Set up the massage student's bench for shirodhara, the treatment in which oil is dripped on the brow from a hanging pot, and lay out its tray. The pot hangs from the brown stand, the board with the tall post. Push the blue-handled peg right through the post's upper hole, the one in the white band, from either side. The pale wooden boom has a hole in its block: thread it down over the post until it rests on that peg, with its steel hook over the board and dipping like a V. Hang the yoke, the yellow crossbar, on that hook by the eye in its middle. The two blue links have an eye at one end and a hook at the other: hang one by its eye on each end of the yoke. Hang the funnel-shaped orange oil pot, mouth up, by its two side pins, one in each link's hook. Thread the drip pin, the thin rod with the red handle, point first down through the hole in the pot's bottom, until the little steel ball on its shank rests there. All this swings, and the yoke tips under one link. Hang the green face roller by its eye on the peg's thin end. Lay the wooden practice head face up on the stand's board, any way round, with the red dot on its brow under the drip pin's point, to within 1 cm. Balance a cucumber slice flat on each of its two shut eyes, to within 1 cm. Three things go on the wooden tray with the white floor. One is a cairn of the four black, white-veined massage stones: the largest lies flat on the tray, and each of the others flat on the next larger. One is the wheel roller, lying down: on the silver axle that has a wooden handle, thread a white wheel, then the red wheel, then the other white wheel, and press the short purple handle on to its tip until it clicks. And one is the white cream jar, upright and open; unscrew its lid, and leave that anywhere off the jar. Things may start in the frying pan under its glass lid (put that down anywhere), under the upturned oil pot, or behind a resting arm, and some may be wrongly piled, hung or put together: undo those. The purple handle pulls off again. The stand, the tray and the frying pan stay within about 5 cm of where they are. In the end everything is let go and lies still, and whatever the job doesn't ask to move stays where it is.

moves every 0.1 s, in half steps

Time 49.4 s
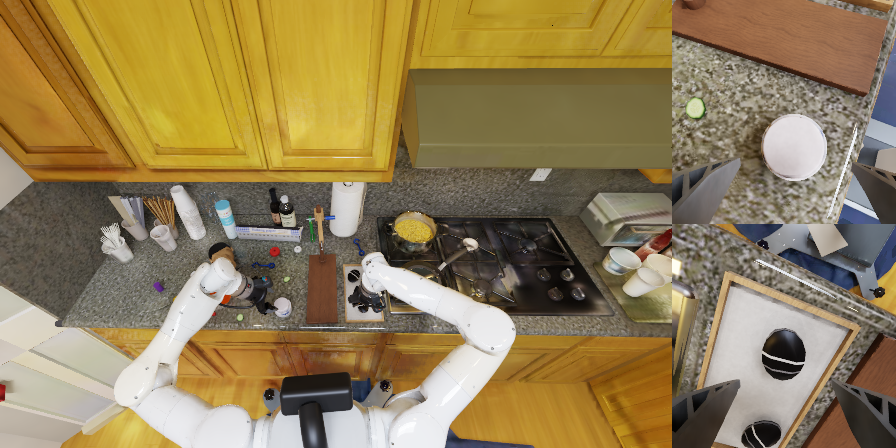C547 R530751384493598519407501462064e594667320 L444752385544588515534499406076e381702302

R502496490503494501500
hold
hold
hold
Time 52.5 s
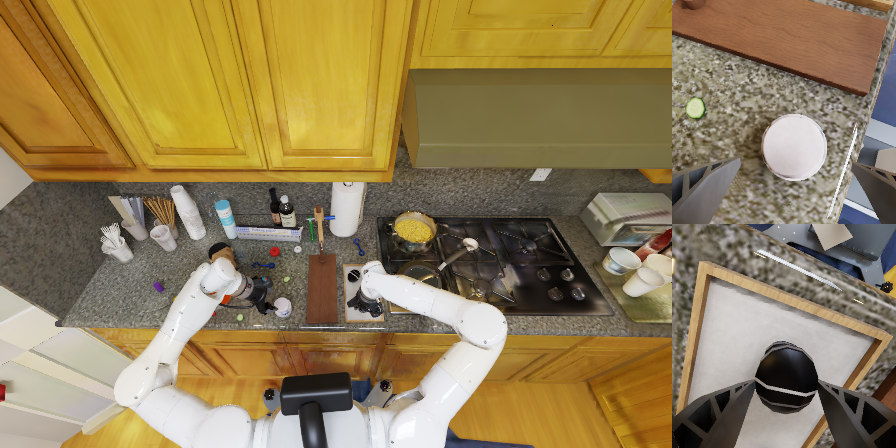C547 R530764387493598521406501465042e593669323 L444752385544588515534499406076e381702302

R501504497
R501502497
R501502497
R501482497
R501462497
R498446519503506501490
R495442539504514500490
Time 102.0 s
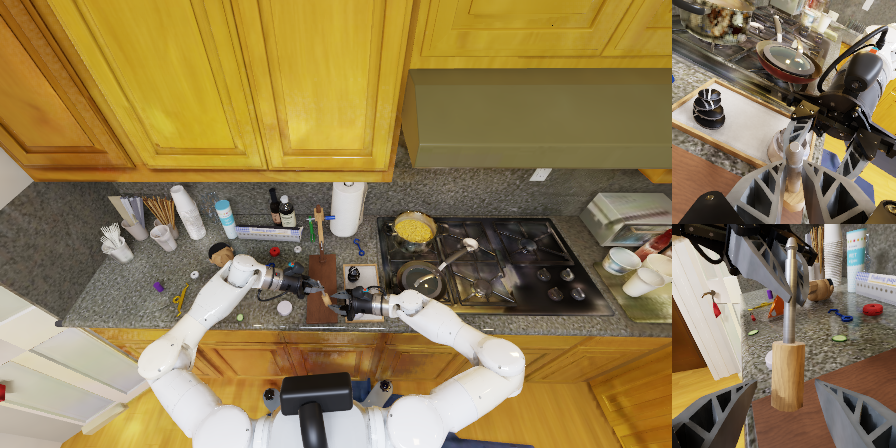C547 R496746383406526522528520594040e608694308 L492735388589546503522464409008e389701314

R489504505
R486504503
R488502504
R488502504
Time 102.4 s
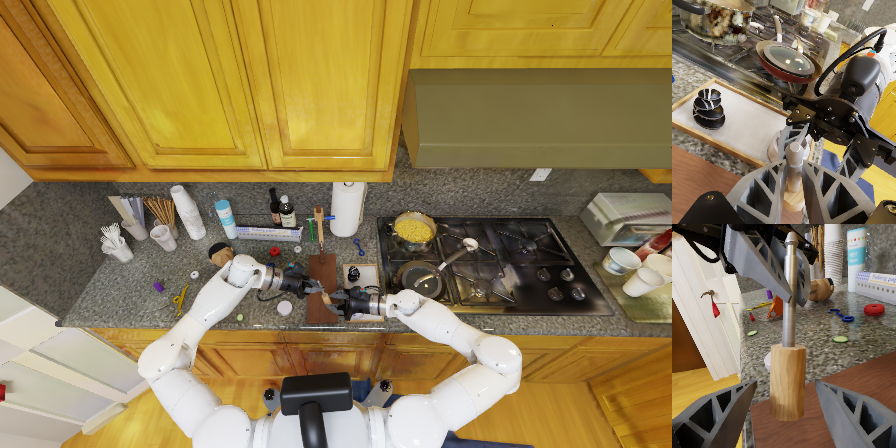C547 R494747384406526522528520594040e607694310 L492735388589546503522464409008e389701314

R487504505
R492504502499500498460
R498502501499500498460
R501500502502500499474
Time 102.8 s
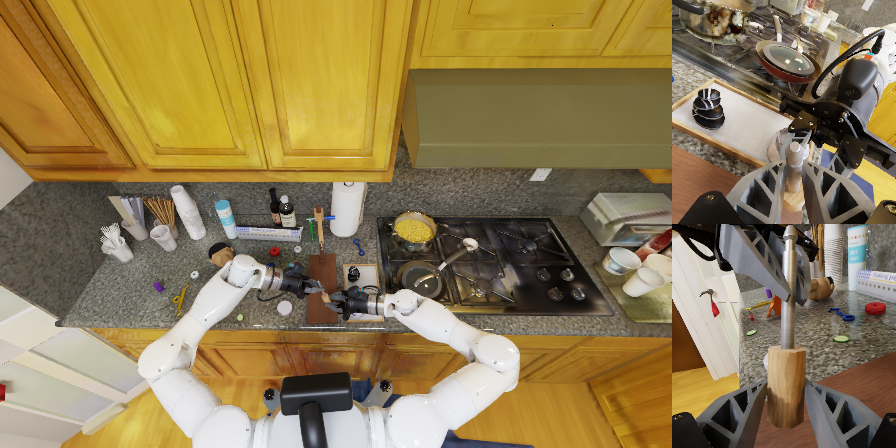C547 R493747384406527522528521594023e607694311 L492735388589546503522464409008e389701314

R500498500502500499478
R500498500500500500478
R500498500500500500478
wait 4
L501500502500500500517
L500500500500500500517
L500500500500500500513
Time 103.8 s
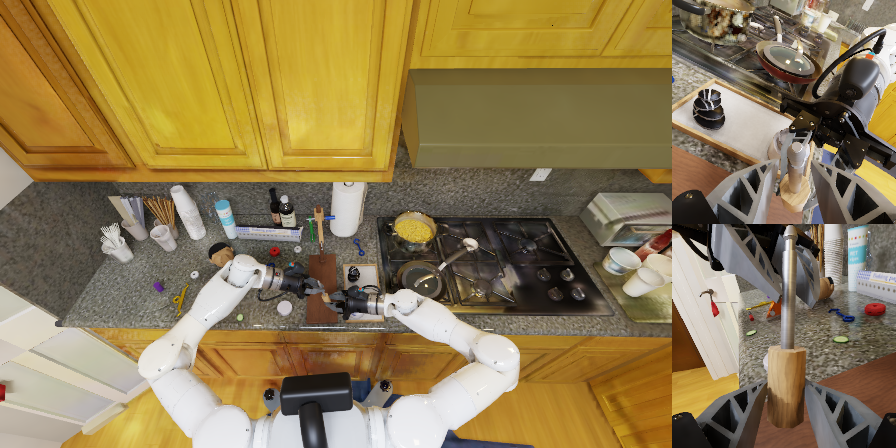C547 R493747384406527522528520594023e607694311 L492735388589546503522464409023e389701314

hold
hold
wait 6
L479488499
L461478498
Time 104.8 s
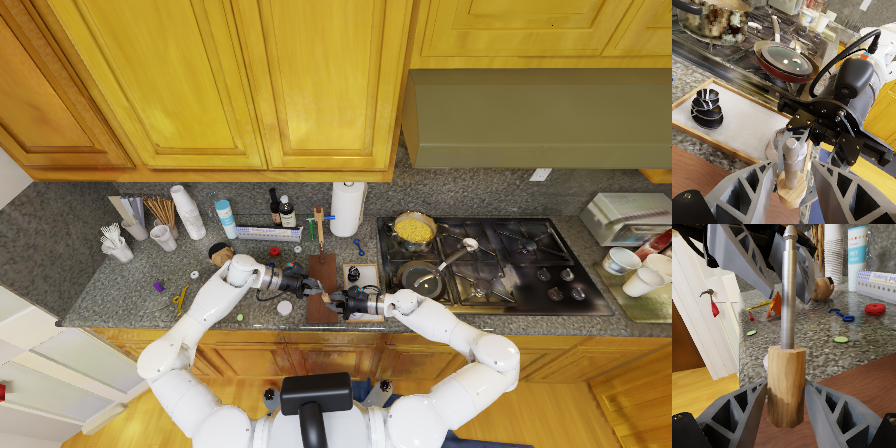C547 R493747384406527522528520594023e607694311 L490733387589546502521464409023e388701313

L442476505500496500536
L437478505498494501536
L414490517498478505523
L395500527498466510505
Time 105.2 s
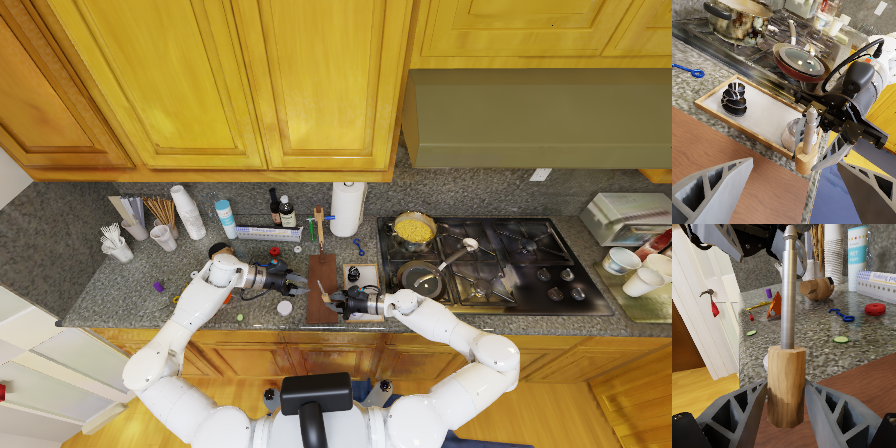C547 R493747384406527522528520594023e607694311 L474730390587548511532464412058e383698306

L379510531499456512500
L379514531499450512500
L374518531497448513500
L378518529496450513500
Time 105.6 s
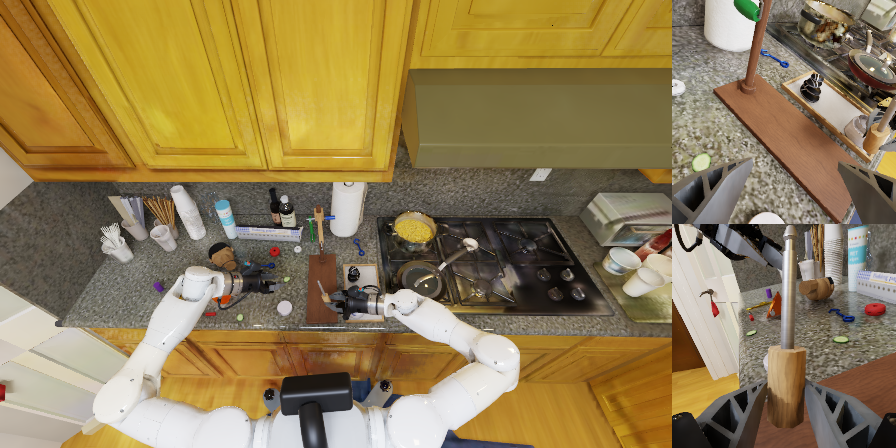C547 R493747384406527522528520594023e607694311 L452733396575555537560466427059e377697292

L376518530496450513500
L376518530498450514500
L376522530498450514500
L378526529497450513500
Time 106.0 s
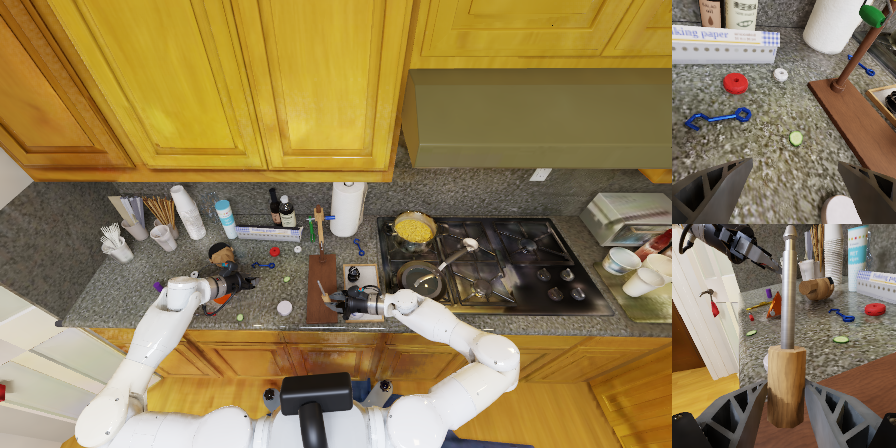C547 R493747384406527522528520594023e607694311 L422738404547563561587474459059e374695281

L378534529497450513500
L378538529497450513500
L381544527496450513500
L381550527496448513500
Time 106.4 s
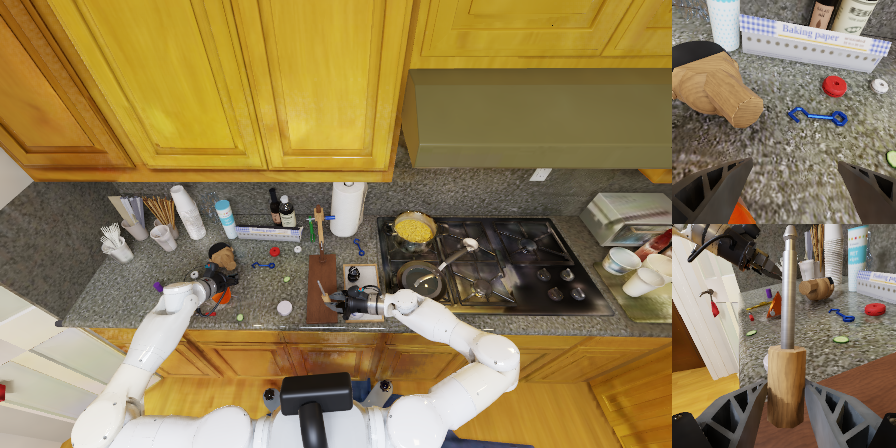C547 R493747384406527522528520594023e607694311 L397745411516567572598483495059e374695279

L385552530496450513500
L387556529495450512500
L385554530497450511500
L386554527497450511500
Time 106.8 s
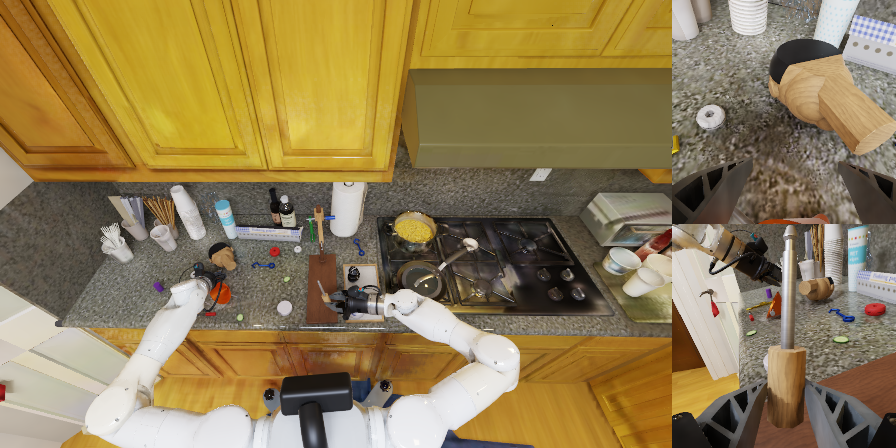C547 R493747384406527522528520594023e607694311 L373755417483568571595492531059e375699287

L397550524497456511500e519540555
L412544521496462509500e524542555
L428534517498468505500
L438524516498474505500
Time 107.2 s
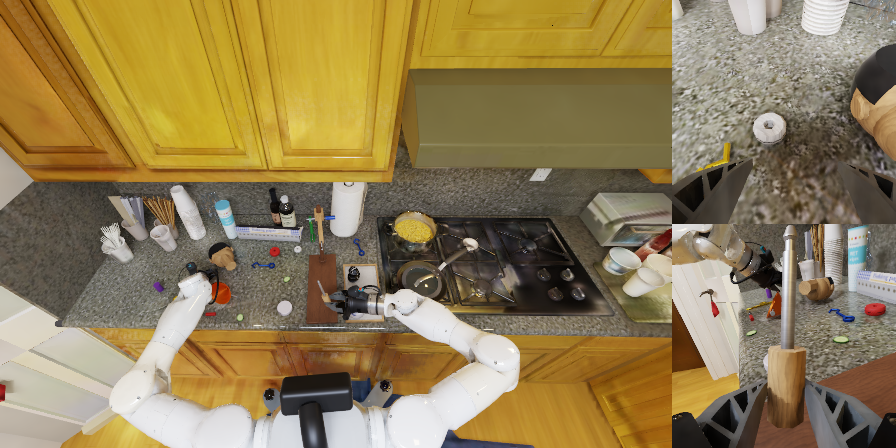C547 R493747384406527522528520594023e607694311 L356763421462568562584498554059e379705297

L455518509498482505500
L468512508500486504500
L483506502501492502500
L496502502
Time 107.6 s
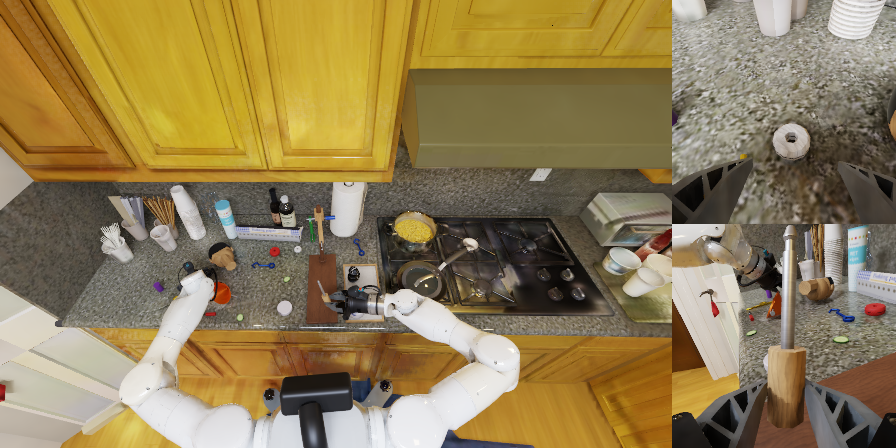C547 R493747384406527522528520594023e607694311 L351765422455567559580500560059e382706301

hold
hold
L489514510500500500492
L481528519500500500492
L484524513497500499494
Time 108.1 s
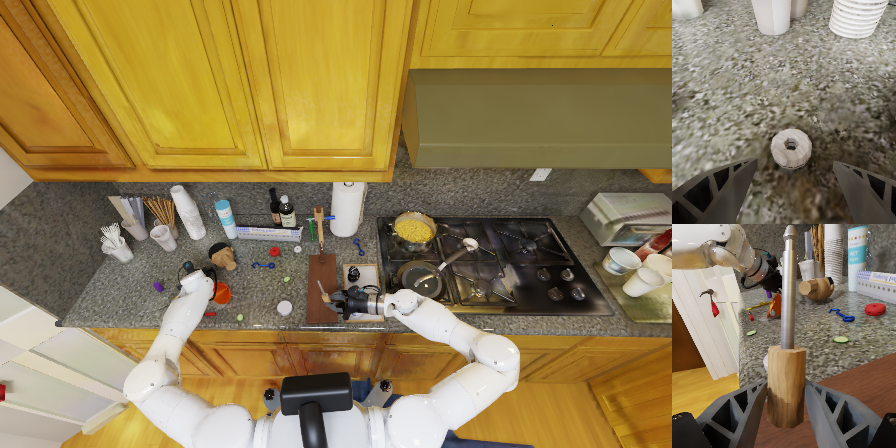C547 R493747384406527522528520594023e607694311 L349768424456567559580500560052e383707303

L485520510
L485516514
L487518514
L492512506
